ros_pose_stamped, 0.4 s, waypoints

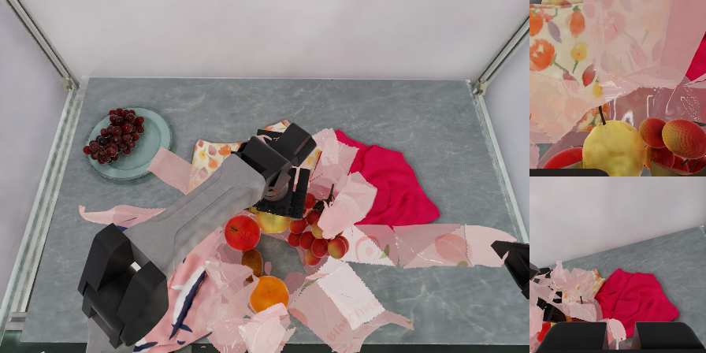R 208 -324 283, 88 28 -37, 12 -91 -41, 1. L 328 8 91, 23 -12 -97, -20 -98 7, 74. Camera 74 25 801, 43 0 -90, 1 -100 0
right_pose: {position: {x: 0.2078, y: -0.3235, z: 0.2828}, orientation: {x: -0.827, y: 0.060, z: -0.519, w: 0.208}}
right_gripper: {position: 0.0012}
left_pose: {position: {x: 0.3276, y: 0.0077, z: 0.0911}, orientation: {x: 0.987, y: -0.096, z: 0.120, w: 0.047}}
left_gripper: {position: 0.0740}

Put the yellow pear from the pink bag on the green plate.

right_pose: {position: {x: 0.2080, y: -0.3237, z: 0.2830}, orientation: {x: -0.827, y: 0.059, z: -0.519, w: 0.208}}
right_gripper: {position: 0.0000}
left_pose: {position: {x: 0.3231, y: 0.0117, z: 0.0819}, orientation: {x: 0.989, y: -0.096, z: 0.106, w: 0.040}}
